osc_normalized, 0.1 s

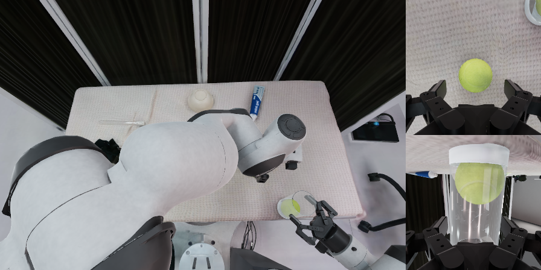R 271 -311 97, 64 77 -1, -77 64 -1, 78. L 406 -172 86, -1 0 -100, -100 0 1, 85. Camera 181 11 858, 38 3 -92, 10 -100 1

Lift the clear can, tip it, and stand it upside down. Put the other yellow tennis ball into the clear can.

[0.006, 0.009, 0.001, 0.000, 0.000, 0.000, -1.00, 0.000, -0.002, -0.051, 0.000, 0.000, 0.000, -1.00]
